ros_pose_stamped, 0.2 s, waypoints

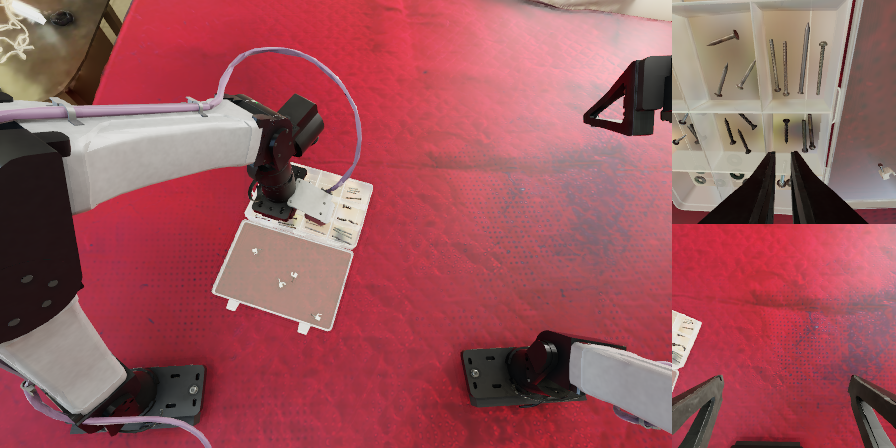R 279 -351 319, 48 0 -88, 2 -100 1, 90. L 310 84 46, 6 -2 -100, -93 35 -6, 10. Camera 50 12 562, 40 -4 -92, -5 -100 2
right_pose: {position: {x: 0.2787, y: -0.3505, z: 0.3194}, orientation: {x: 0.968, y: 0.010, z: 0.249, w: 0.001}}
right_gripper: {position: 0.0896}
left_pose: {position: {x: 0.3103, y: 0.0840, z: 0.0462}, orientation: {x: -0.568, y: 0.822, z: -0.023, w: 0.018}}
left_gripper: {position: 0.0105}

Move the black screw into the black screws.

right_pose: {position: {x: 0.2787, y: -0.3504, z: 0.3194}, orientation: {x: 0.968, y: 0.010, z: 0.249, w: 0.001}}
left_pose: {position: {x: 0.3096, y: 0.0836, z: 0.0412}, orientation: {x: -0.568, y: 0.823, z: -0.023, w: 0.017}}
left_gripper: {position: 0.0098}
